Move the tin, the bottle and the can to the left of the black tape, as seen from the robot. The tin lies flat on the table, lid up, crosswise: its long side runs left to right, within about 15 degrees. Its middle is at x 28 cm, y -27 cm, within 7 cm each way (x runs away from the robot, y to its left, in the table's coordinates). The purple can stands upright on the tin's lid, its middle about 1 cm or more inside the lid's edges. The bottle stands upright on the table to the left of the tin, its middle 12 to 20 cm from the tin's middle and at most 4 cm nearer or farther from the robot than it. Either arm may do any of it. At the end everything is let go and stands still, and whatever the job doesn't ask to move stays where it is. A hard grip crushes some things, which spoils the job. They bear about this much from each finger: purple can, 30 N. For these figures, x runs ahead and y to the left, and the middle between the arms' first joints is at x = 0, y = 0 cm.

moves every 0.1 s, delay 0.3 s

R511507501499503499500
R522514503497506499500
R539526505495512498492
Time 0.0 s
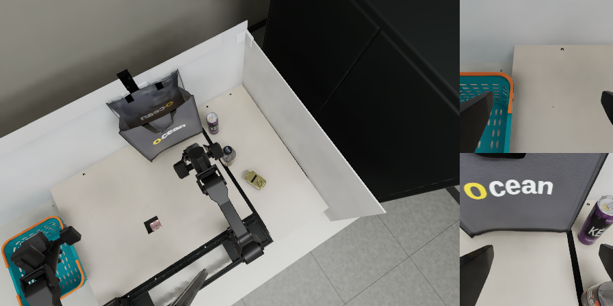C573 R461759332464565567588499548085 L337759258461567564585500552087

R550533506493516497492
R555537505492517497491
R555536506492518497500
R543528504494514498493
R530519504496510499500
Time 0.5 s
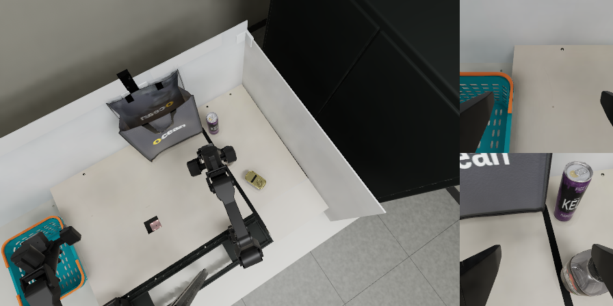C573 R475769333476571567594498535073 L337759258461567564585500552086

R515509502498505500500
R505503501
hold
hold
hold
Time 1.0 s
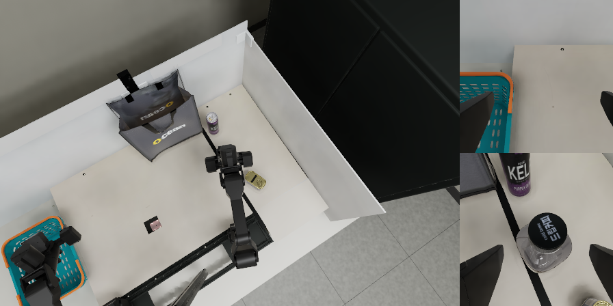C573 R494781335493577563599498514069 L337759258461567564585500552086

R500505508
R501512516
R500518519
R499519518
R498517514500500500495
R498514511500500500495
R499507506500500500492
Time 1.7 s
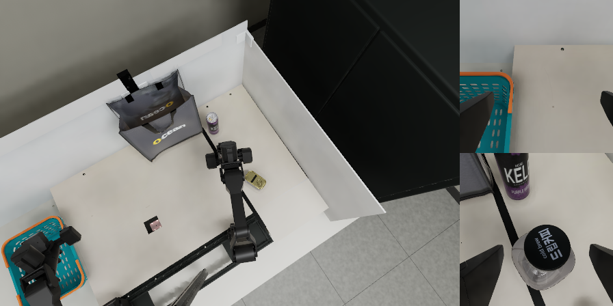C573 R494785339492577563599498514069 L337759258461567564585500552086

R500503502500500500492
R500500500500500500495
R500500500500500501492
R500499500500500500495
R500500499500500500492
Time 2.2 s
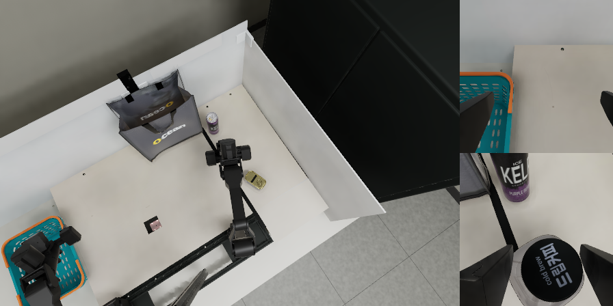C573 R493790344492577563599498514053 L337759258461567564585500552086

R500500500500500500492
R500500500500500500492
R501499500500500500492
R500500500500500500495
R499500500500500500495
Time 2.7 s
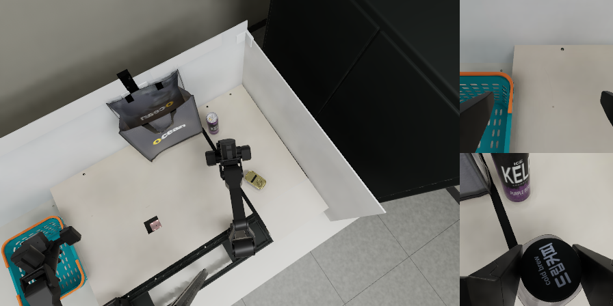C573 R493790344492577563599499515038 L337759258461567564585500552086

R500500500500500500492
R500500500500500500495
R500500500500500500495
R500500500500500500495
R500500500500500500506
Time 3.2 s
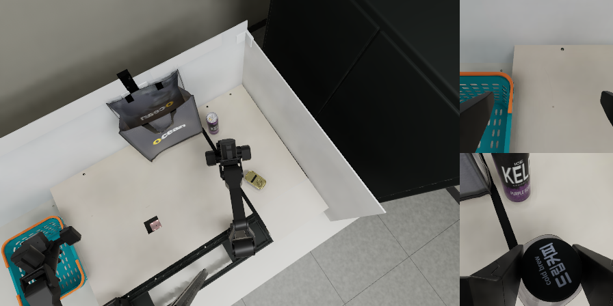C573 R493790344492577563599499515037 L337759258461567564585500552086

R497488498500499500500
R494477495500498500500
R476470482500492501500
R461472470500486500500
R449481462500481500500
R447491459500479500500
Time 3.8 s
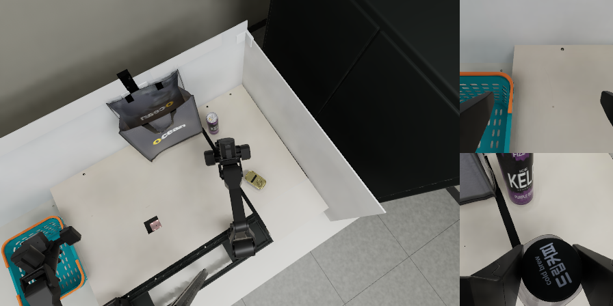C573 R491784342490577563598498517036 L337759258461567564585500552086

R445498458500477500500
R445500457500476500500
R444500457500476500500
R444500457500476500500
R444502457500477500500
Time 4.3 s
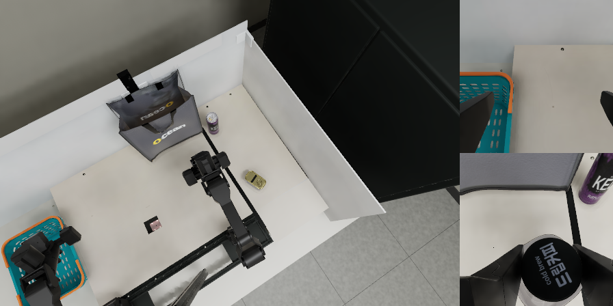C573 R465778324469577556586499550036 L337759258461567564585500552086

R445504458500478500500
R450512461500480500500
R456520466500483500500
R473524480500490500500
R488523491500495500500
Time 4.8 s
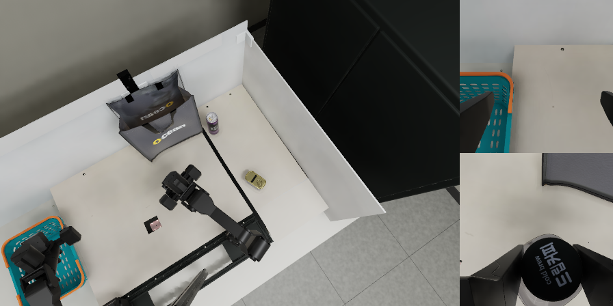C573 R437779302450577539560499580036 L337759258461567564585500552086

R498518499
R499513499
R500507501
R500502501
hold
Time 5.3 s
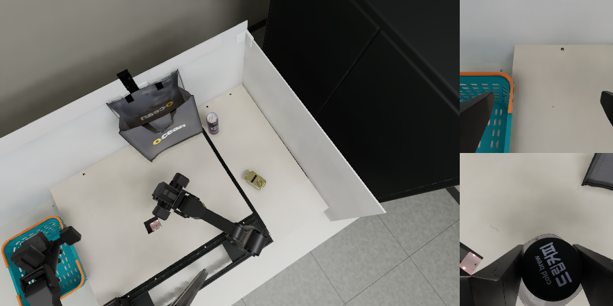C573 R427789295445577532549499587036 L337759258461567564585500552086

hold
hold
R500501500500500500533
R500500499500500500533
R501500499500500500522
hold
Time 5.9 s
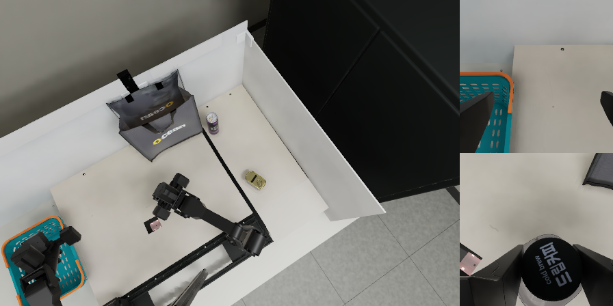C573 R427790295445577532549499587042 L337759258461567564585500552086

hold
hold
hold
hold
R507490496
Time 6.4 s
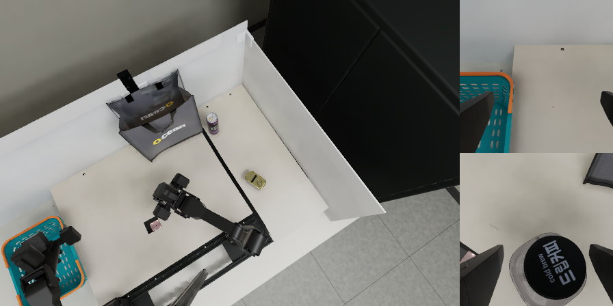C573 R427790295445577532549499587069 L337759258461567564585500552086

R514481492
R535482495502500494500
R553488500503499489500
R564502508503499484500
R566512514503500481500
R566519515501502481505
R565521516499504481505
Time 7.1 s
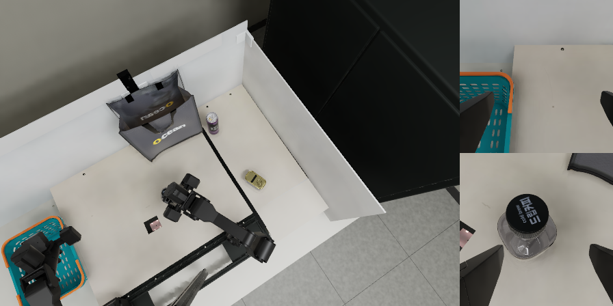C573 R440784294450580533548494587069 L337759258461567564585500552086

R565522516496506482506
R565522516494508483500
R565521516491509486500
R565521516489510488500
R565521516488510491505
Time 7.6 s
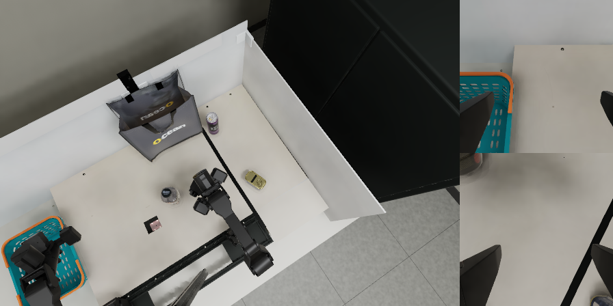C573 R476793301482593533548480585073 L337759258461567564585500552086

R564520516487509493505
R562519515486506496505
R560519515487505498500
R546515512490503500500
R533510508493501501500
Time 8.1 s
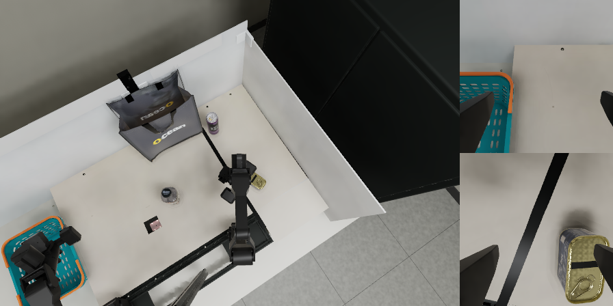C573 R509803309501599514559488580077 L337759258461567564585500552086

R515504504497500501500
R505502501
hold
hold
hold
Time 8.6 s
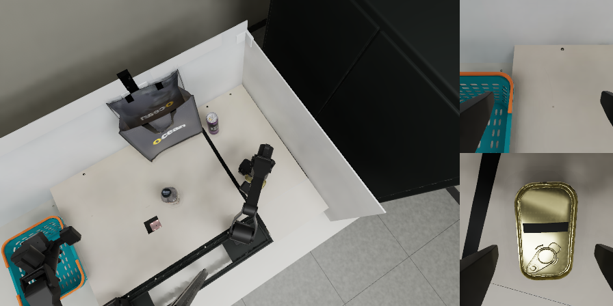C573 R526809312501600500561499579078 L337759258461567564585500552086

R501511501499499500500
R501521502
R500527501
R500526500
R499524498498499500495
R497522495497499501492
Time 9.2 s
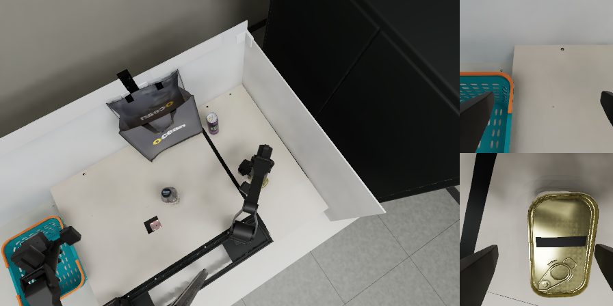C573 R526813313502600501561498579078 L337759258461567564585500552086

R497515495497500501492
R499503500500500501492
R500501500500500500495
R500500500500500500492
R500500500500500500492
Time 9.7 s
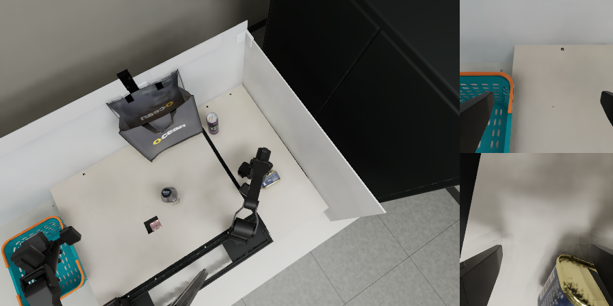C573 R526822313502600500560499580071 L337759258461567564585500552086

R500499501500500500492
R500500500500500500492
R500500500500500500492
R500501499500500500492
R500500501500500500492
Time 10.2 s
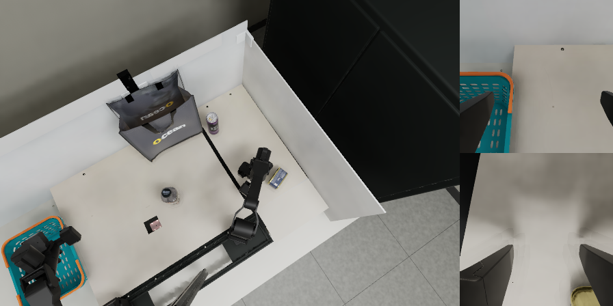C573 R526822313502600500560499580051 L337759258461567564585500552086

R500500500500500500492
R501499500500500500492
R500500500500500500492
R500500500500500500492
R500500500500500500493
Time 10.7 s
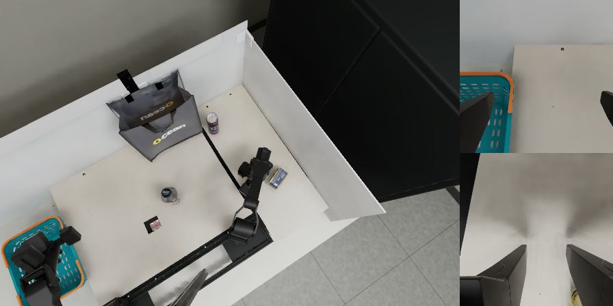C573 R526822313501600500560499580031 L337759258461567564585500552086

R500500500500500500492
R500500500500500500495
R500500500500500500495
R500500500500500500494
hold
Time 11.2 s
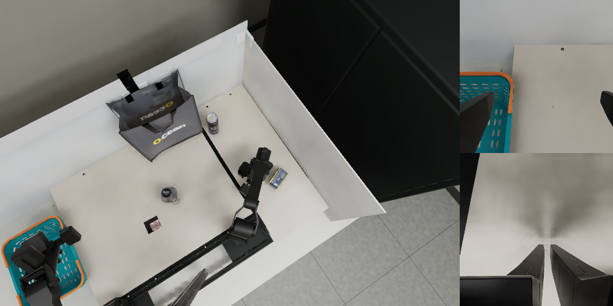C573 R526822313501600500560499580009 L337759258461567564585500552086

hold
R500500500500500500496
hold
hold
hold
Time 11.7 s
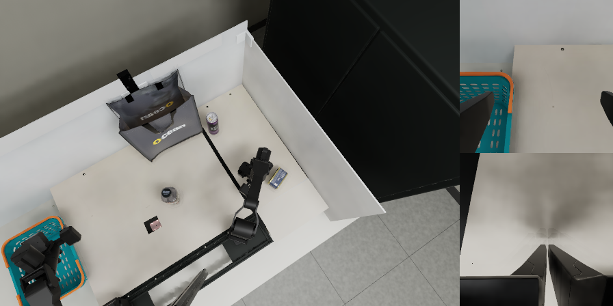C573 R526822313501600500560499580001 L337759258461567564585500552086

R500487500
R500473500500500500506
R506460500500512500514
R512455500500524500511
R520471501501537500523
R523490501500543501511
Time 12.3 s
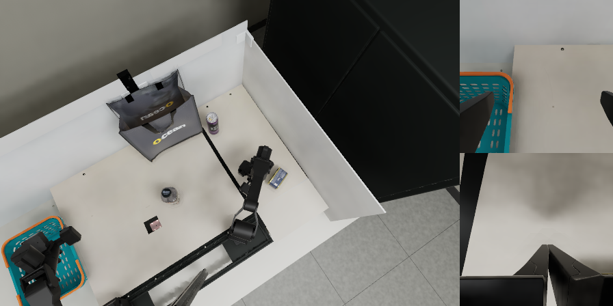C573 R526815313501600500562499579001 L337759258461567563585500552086

R525500501500546501525
R525500502501546501514
R525500501500546501526
R525500502500546501514
R525499502500544500525
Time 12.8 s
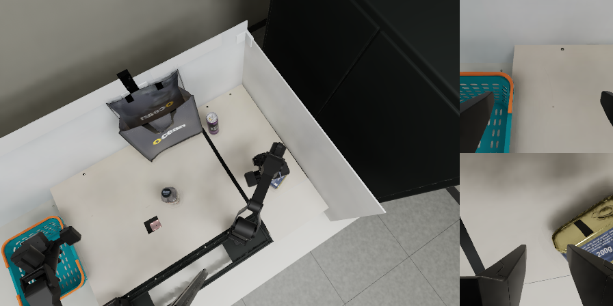C573 R537806313501600499597499523038 L337759258461567563585500552086

R524500501501543500513
R519500501501533500516
R514500501500525501505
R506500501500512501500
R502500500500504500500
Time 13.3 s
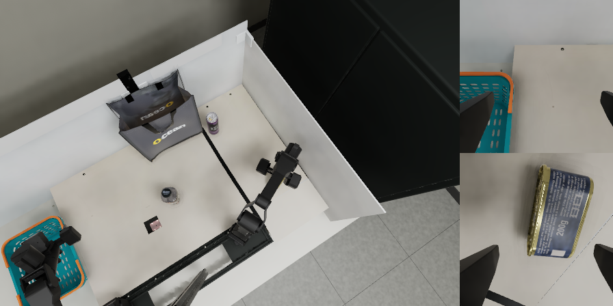C573 R549806314501600499587499450076 L337759258461567563585500552086

hold
hold
hold
hold
R503509502
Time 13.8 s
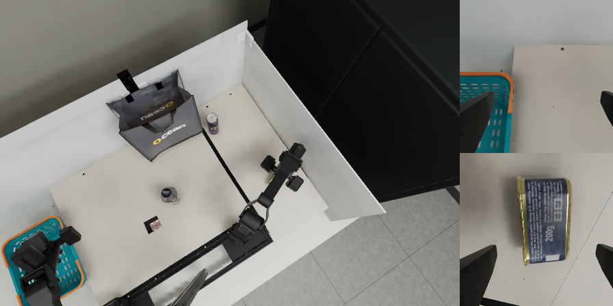C573 R552806314501600499578499437080 L337759258461567563585500552086

R504519504500498500500
R503524503
R502525502
R501520501500499500495
R500517500500499500495
R500508500500500500495
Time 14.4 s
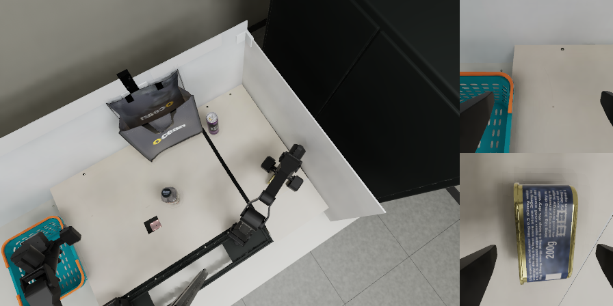C573 R553813315501600499579499439080 L337759258461567563585500552086

R500503500500500500492
R500500501500500500492
R500500500500500500492
R500500500500500500492
R500500500500500500492
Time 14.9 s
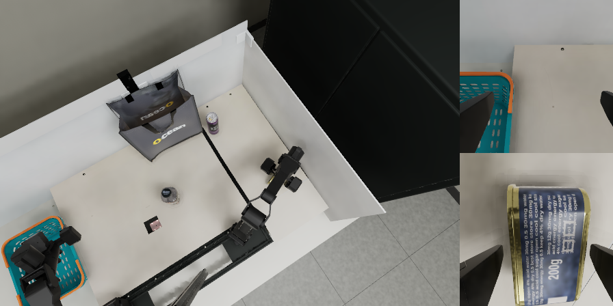C573 R553818315501600499579499439064 L337759258461567563585500552086

R499500500500500500492
R500500500500500500495
R500500500500500500492
R500500500500500500492
R501500500500500500495
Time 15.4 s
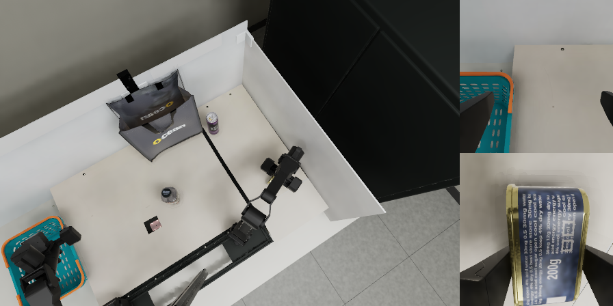C573 R553818315501600499579499439049 L337759258461567563585500552086

R496489500501501500495
R493479500502502499495
R474473501508505496506
R456473502512508494500
R442482501517509496500
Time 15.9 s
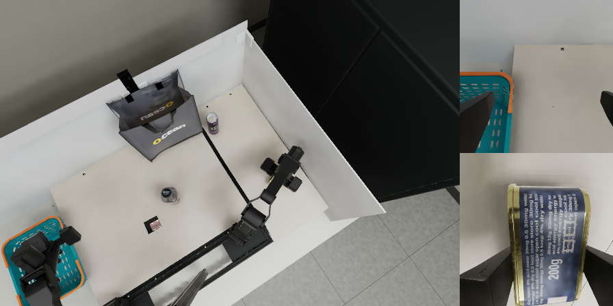C573 R552816315501600500579499439047 L337759258461567563585500552086

R438490501520509498500
R435496501521506503500
R435497502522505506500
R435497501521503511500
R434497501521501514500
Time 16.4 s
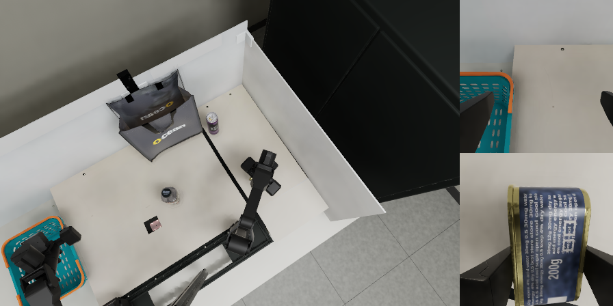C573 R528806316509597524571511430047 L337759258461567563585500552086

R434497500518501518500
R432497501517500522500
R433498501514500526500
R434501500512500528500
R442511500508500526500
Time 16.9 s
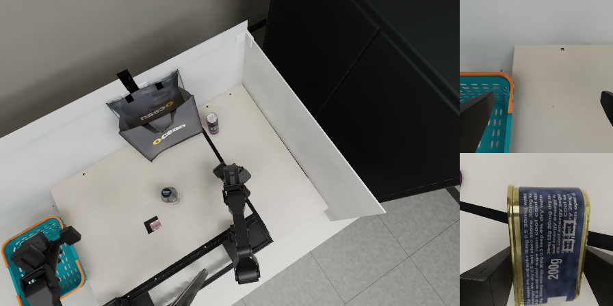C573 R498805317494584553563545436047 L337759258461567563585500552086

R450520500505500524500
R473522500502500514500
R489519500501500506500
R499514501
R499512500
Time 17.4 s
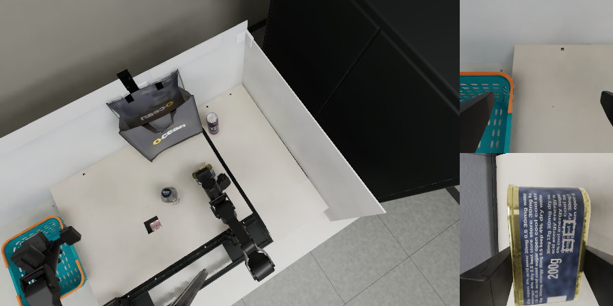C573 R466811317461562568533578447047 L337759258461567563585500552086

R500505501
hold
hold
hold
hold
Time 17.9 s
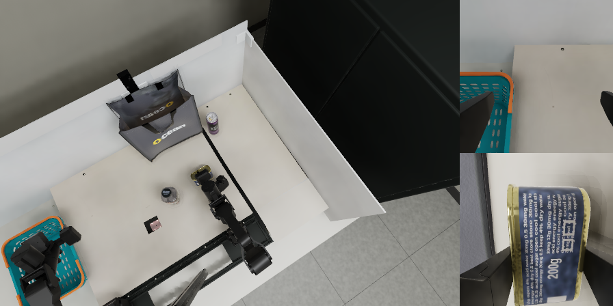C573 R465817318460560569531580448047 L337759258461567563585500552086

R500500500500500500514
R499500500500500500514
R499500500500500500510
R500501500
R503501497
R505501492
R505501490
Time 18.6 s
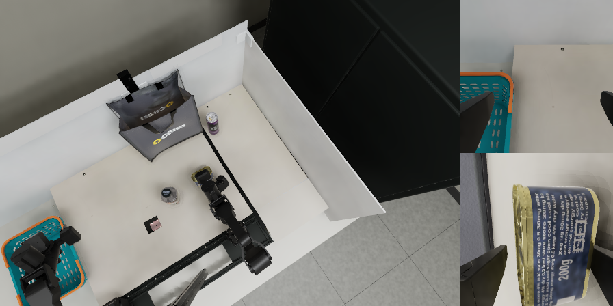C573 R465817318460561569531580448062 L337759258461567563585500552086

R505501489
R506500490
R506500490
R509497486499499498500
R511492481499498497500
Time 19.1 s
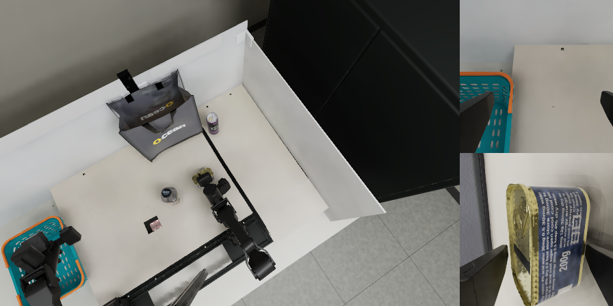C573 R467817314460560569531580448062 L337759258461567563585500552086

R508480487496493489500
R504470494495488481500
R501468501496484477512
R500478501495481476512
R500485503496484481512
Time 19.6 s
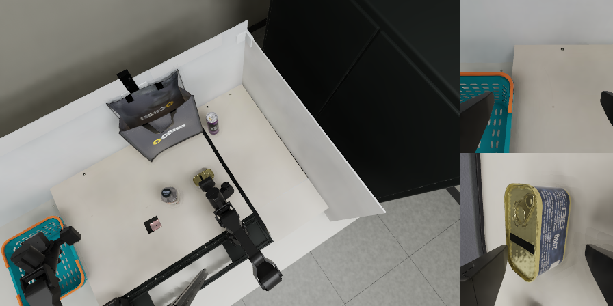C573 R471811308462567564542574447062 L337759258461567563585500552086

R500489502496488487500
R500496500498495494500
R499498500
hold
hold
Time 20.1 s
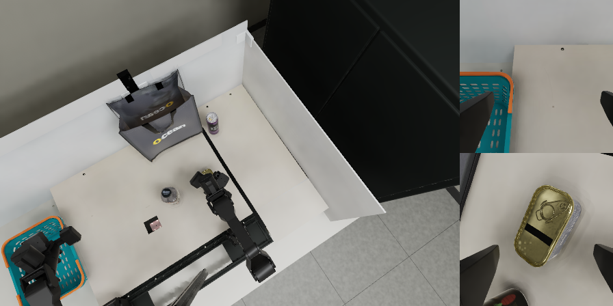C573 R471802309471582550574552458076 L337759258461567563585500552086

hold
R502496512505497499500
R505492525510493498500
R508485545519488495500
R510481558525484493500
R511478566530482490496
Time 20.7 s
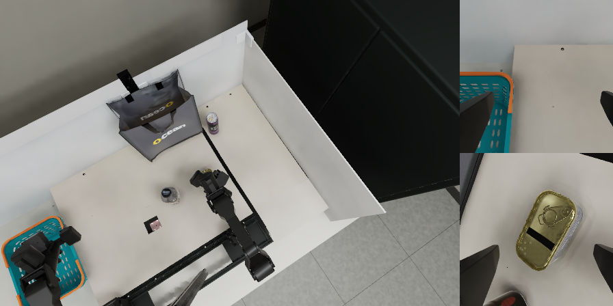C573 R471801310471581551575552459076 L337759258461567563585500552086

R511477566532481487500
R511478564533482484500
R511478562533483482500
R510479559532485480500
R509480556531487480500
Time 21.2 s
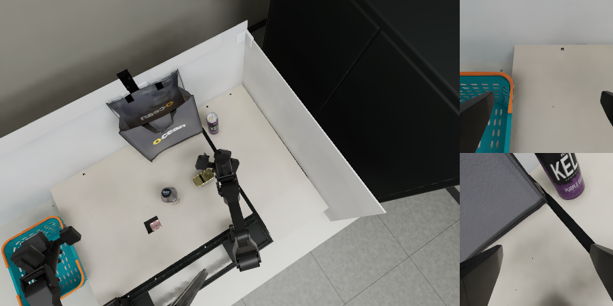C573 R477792341464557574589545509070 L337759258461567563585500552086

R506485543524491484500
R505489530518494488500
R502495514508497494500
R500499505502499498500
hold
